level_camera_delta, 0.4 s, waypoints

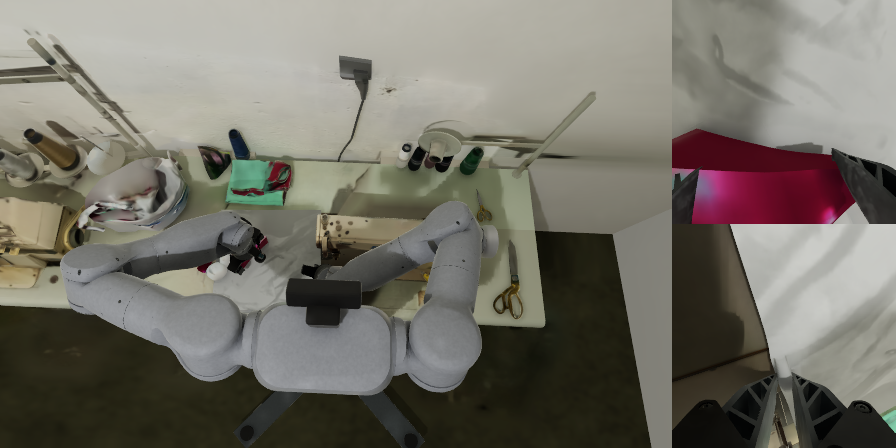R -57 1191 248, -25 89 39, -92 -34 19, 9. L -277 1187 287, 0 100 0, -46 -1 -89, 83. Camera 1211, 0 95 31, 100 1 0

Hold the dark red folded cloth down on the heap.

R508502498500499500491 L498500500500499499500
